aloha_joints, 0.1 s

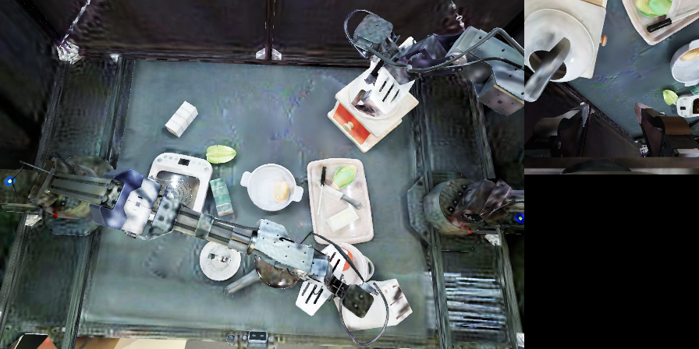R joints -35 -21 20 1 65 -2, 186 -190 248, 24 36 -90, -84 54 -1, 61. L joints -13 52 -38 -12 46 21, -200 -166 23, -27 -44 -86, 85 -52 -1, 9. Camera -161 6 799, 29 0 -96, 4 -100 1
[-0.234, 0.903, -0.660, -0.208, 0.808, 0.372, 0.14, -0.610, -0.368, 0.344, 0.011, 1.129, -0.029, 1.00]

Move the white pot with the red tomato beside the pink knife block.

[-0.238, 0.926, -0.708, -0.202, 0.826, 0.360, 0.00, -0.610, -0.368, 0.344, 0.011, 1.129, -0.029, 1.00]
